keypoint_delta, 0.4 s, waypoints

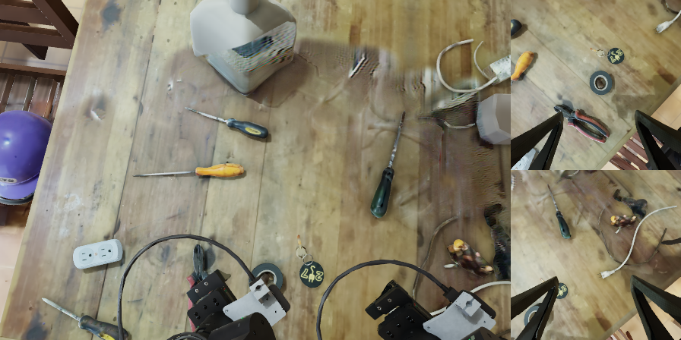R 280 567 -104, 37 83 41, 74 0 -67, 98. L 1 596 -100, 33 91 26, 61 0 -80, 98. Camera 744, 4 98 21, 100 -4 0

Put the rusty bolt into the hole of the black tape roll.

done
